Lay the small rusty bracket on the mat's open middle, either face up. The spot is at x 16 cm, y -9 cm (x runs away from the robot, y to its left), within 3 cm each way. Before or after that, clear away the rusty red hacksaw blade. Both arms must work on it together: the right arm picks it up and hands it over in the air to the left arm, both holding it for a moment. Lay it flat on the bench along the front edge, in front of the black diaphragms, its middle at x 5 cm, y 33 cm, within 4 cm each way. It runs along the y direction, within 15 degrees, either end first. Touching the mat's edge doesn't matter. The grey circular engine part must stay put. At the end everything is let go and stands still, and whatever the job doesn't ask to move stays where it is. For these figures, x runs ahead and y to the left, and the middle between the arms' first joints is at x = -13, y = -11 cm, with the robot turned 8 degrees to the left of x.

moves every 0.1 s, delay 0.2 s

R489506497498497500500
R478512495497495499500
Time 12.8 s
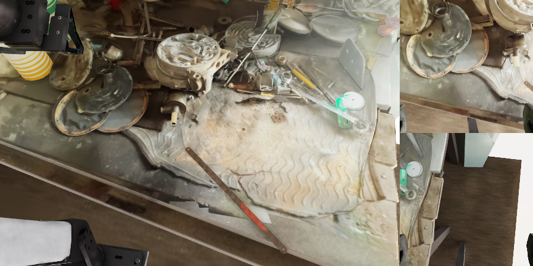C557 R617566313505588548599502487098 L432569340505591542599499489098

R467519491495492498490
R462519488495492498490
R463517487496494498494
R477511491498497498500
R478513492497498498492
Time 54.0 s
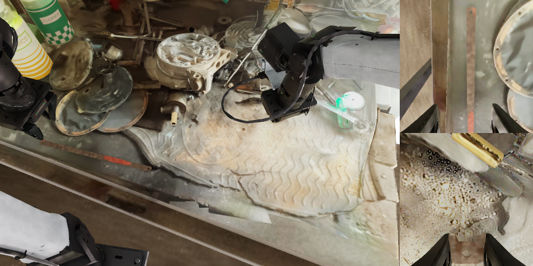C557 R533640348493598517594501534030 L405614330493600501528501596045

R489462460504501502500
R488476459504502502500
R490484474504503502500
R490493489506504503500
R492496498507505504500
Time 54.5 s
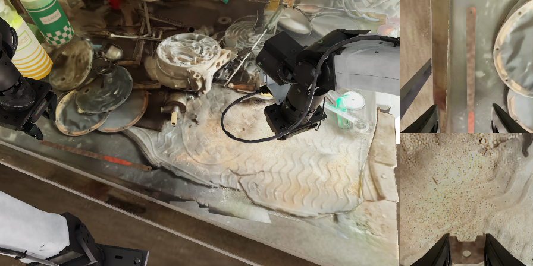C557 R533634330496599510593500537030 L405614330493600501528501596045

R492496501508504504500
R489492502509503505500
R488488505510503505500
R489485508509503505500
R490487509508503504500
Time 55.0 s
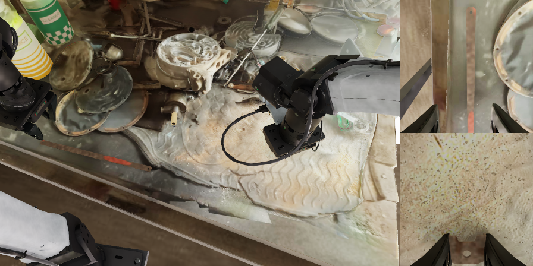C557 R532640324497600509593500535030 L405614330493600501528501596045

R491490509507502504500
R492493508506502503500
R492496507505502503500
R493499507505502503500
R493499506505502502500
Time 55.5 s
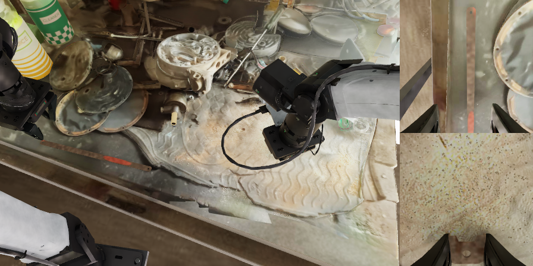C557 R532640324495599512594500535030 L405614330493600501528501596045

R493499506505502502500
R493499506504502502500
R494499505504502501500
R494499505503502501500
R494499505503502501500
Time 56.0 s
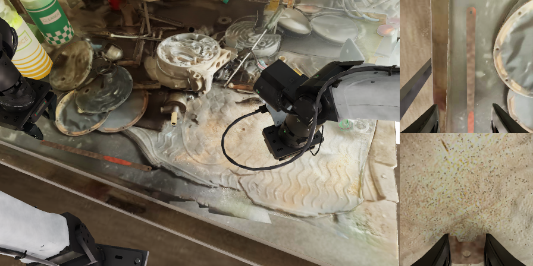C557 R531640325494599513594501535030 L405614330493600501528501596045

R494499505503502501500
R494499505503502501500
R494499505503502501500
R495499505503502501500
R495499505503502501500
R495499504503502501500
R496499504
R496499504
R497499503
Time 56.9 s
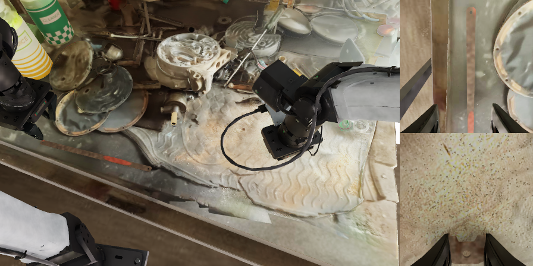C557 R531640325494599515594501534030 L405614330493600501528501596045

R497499503
R497499503
R497499503
R497499503
R497499503
R498499502
R499499502
R499499502
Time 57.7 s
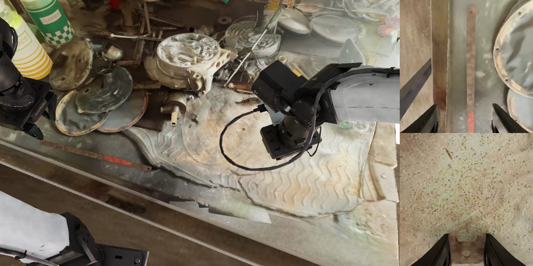C557 R530640325493599516594501533030 L405614330493600501528501596045

R499499502
R499499502
R499499502
R499499502
R499499502
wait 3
R500499501500500500514
R499499501500500500514
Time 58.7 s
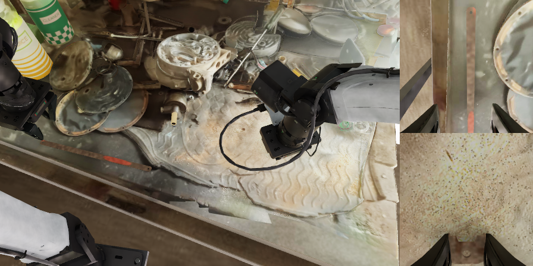C557 R530640326493598516594501533030 L405614330493600501528501596045

R499499500500499500509
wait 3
R499492500
R499486500
R500473500
R502461501
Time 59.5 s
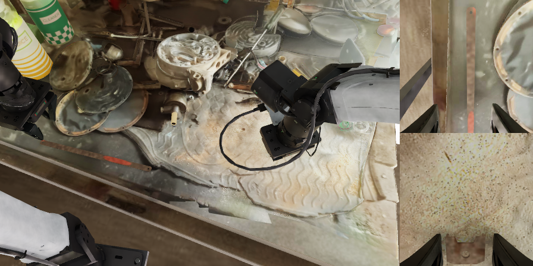C557 R530640326494598517594500533043 L405614330493600501528501596045

R507453500502500502500
R512447500504500502500
R517442500506499503500
R519441501507499504500
R522444503507499503500
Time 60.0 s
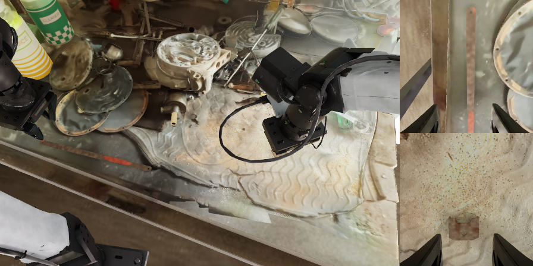C557 R531633325495599516594500533043 L405614330493600501528501596045

R523449503507499503500
R518458502506499502500
R515465501505499502500
R509473501504499501500
R506478502504499501500
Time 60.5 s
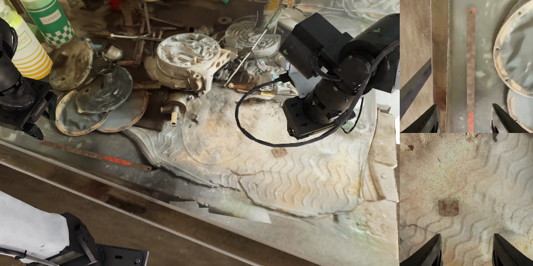C557 R537617326492597521595501533043 L405614330493600501528501596045

R505480503504499502500
R504480503505499502500
R503480503505499502500
R504481503505499502500
R504481503504499502500
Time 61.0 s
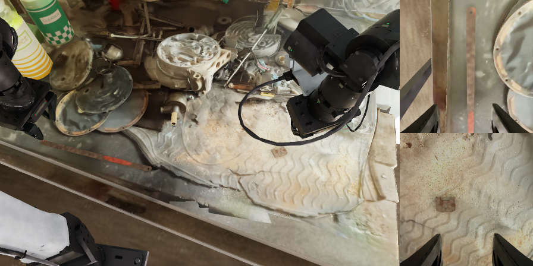C557 R538616325492597521594500533043 L405614330493600501528501596045

R504481503504499503500
R503481503504499503500
R503480503504500503500
R503481502504500503500
R503481502504500503500
R503480503504500503500
R503481503504500503500
R503481503504500503500
R503481503504500503500
R503481503504500503500
R503481503504500503500
R503481503504500503500
R503481503504500503500
R503481503504500503500
R502482502504499502500
R501487502503499502500
R500495501
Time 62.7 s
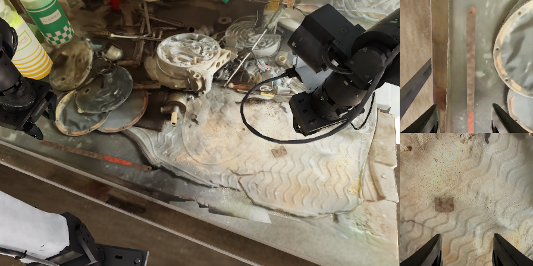C557 R539613325491597523594501533043 L405614330493600501528501596045

hold
hold
hold
hold
hold
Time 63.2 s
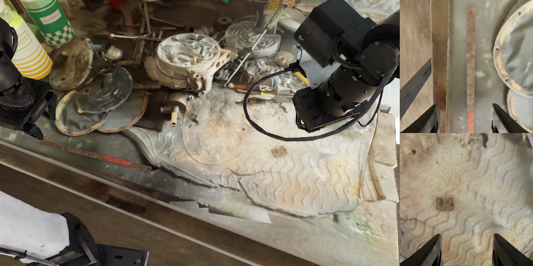C557 R540611326490596525594501534043 L405614330493600501528501596045

hold
hold
hold
hold
hold
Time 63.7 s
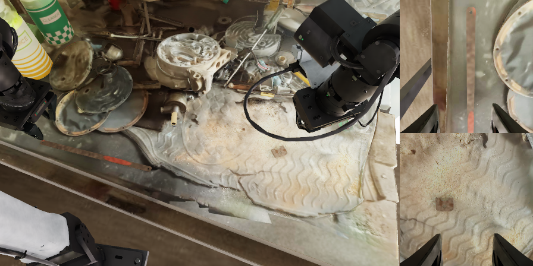C557 R540611326490596525594501534043 L405614330493600501528501596045

hold
hold
hold
hold
hold
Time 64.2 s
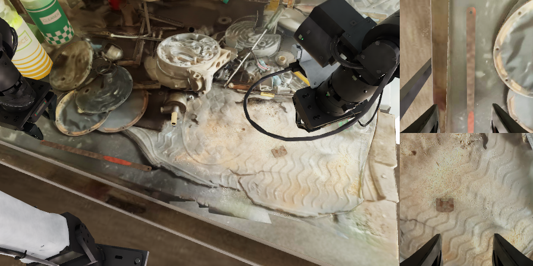C557 R539611326490596525594501534043 L405614330493600501528501596045

done
